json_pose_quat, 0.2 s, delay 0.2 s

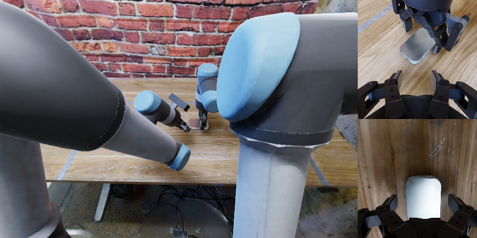R 594 -75 30, 0 0 -100, -100 -1 0, 85. L 531 13 75, 38 -42 -82, -75 -67 0, 48. Camera 22 24 653, 69 1 -73, 1 -100 -1
{"right": {"position": [0.594, -0.075, 0.030], "rotation": [0.003, -0.710, 0.704, 0.000], "gripper": 0.085}, "left": {"position": [0.531, 0.013, 0.075], "rotation": [0.120, 0.871, -0.391, 0.273], "gripper": 0.048}}

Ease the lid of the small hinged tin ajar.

{"right": {"position": [0.594, -0.077, 0.026], "rotation": [0.003, -0.708, 0.706, 0.000], "gripper": 0.045}, "left": {"position": [0.541, 0.005, 0.065], "rotation": [0.119, 0.873, -0.384, 0.275], "gripper": 0.007}}
